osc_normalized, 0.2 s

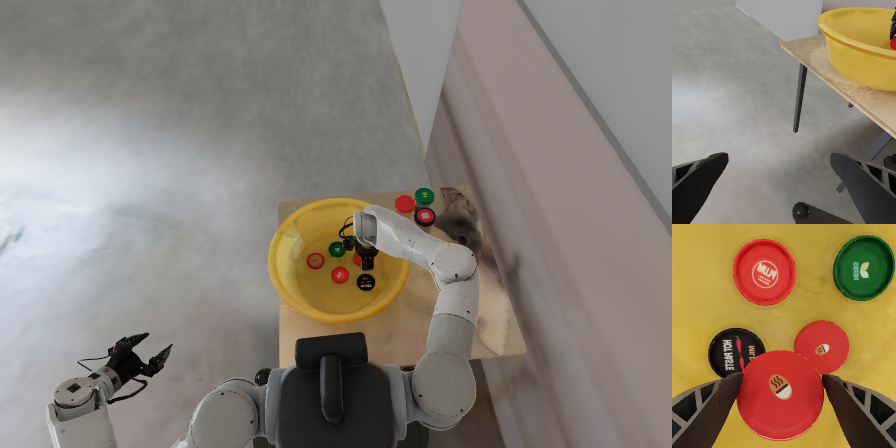R 508 -144 86, 3 3 -100, 100 -6 3, 66. L 253 505 185, 70 -41 -58, -49 -87 2, 82. Camera -124 -9 1301, 55 -3 -84, -9 -100 -3

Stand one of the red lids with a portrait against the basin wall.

[0.101, -0.280, -0.142, -0.309, -0.170, 0.076, -0.33, 0.000, 0.000, 0.000, 0.000, 0.000, 0.000, -1.00]
